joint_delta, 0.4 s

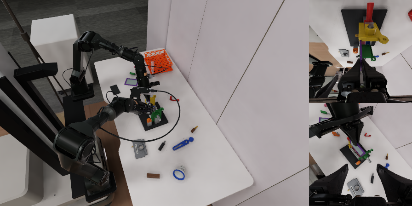R joints 42 82 -51 -15 27 -2, 291 -76 200, 50 33 -80, 76 -61 23, 79. L joints -30 111 -83 -32 54 -104, 338 10 161, 2 -51 -86, 100 3 1, 4. Camera 134 -627 959, 22 58 -78, 93 -36 0

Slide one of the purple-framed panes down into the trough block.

R500500500500500500501 L500515518490475516496
